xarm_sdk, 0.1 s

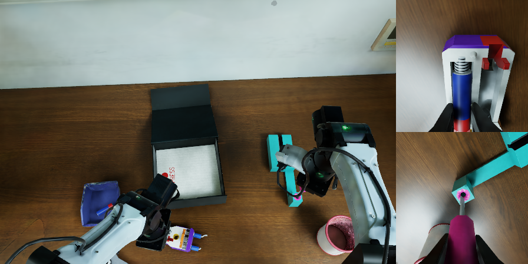R 319 -278 160, -1 0 -100, 83 -56 -1, 21. L 231 101 36, -4 -10 -99, 97 -24 -1, 13. Camera 60 -7 941, 47 0 -88, -3 -100 -1
right.set_servo_cartesian([318.8, -277.9, 159.9, -179.4, 0.5, 56.1])
right.set_gripper_position(172)
left.set_servo_cartesian([230.9, 100.8, 35.6, -179.2, 5.9, 76.2])
left.set_gripper_position(107)

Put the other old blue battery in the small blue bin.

right.set_gripper_position(60)
left.set_servo_cartesian([236.9, 87.8, 58.4, -182.1, 6.4, 74.8])
left.set_gripper_position(0)
